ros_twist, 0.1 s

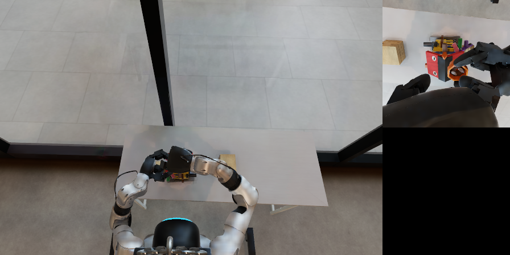R 289 7 302, 21 2 -98, -6 100 1, 46, tips -22 58 131, -24 112 125, -51 43 53. L 298 32 271, 10 -99 -2, 99 10 -5, 38, tips 20 57 128, 17 98 126, 47 33 51. Camera 31 -30 1110, 45 -1 -89, 0 -100 2

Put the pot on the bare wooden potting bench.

right_twist: {linear: {x: -0.003, y: -0.042, z: 0.007}, angular: {x: 0.34, y: 0.05, z: -0.20}}
right_gripper: {position: 0.053}
right_thumb: {thumb_x: 0.000, thumb_y: 0.000, thumb_z: 0.000}
right_index: {index_x: 0.000, index_y: 0.000, index_z: 0.000}
right_middle: {middle_x: 0.000, middle_y: 0.000, middle_z: 0.000}
left_twist: {linear: {x: 0.001, y: 0.139, z: 0.000}, angular: {x: 0.06, y: -0.07, z: 0.06}}
left_gripper: {position: 0.000}
left_thumb: {thumb_x: 0.000, thumb_y: 0.000, thumb_z: 0.000}
left_index: {index_x: 0.000, index_y: 0.000, index_z: 0.000}
left_middle: {middle_x: 0.000, middle_y: 0.000, middle_z: 0.000}
